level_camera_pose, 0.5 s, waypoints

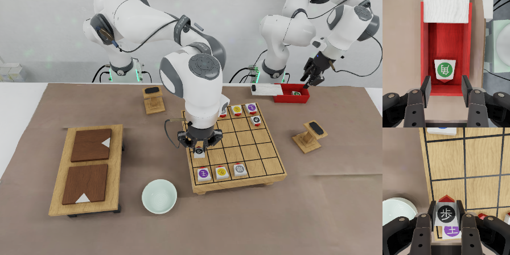R 37 689 415, 0 100 1, 100 0 7, 30. L 531 781 824, -21 98 0, 0 0 100, 44. Camera 873, 1 81 59, 100 -2 0
R509672354500600501600500507030 L633695456479598500500500600044

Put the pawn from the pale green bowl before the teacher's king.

R510680355500600500599500516000
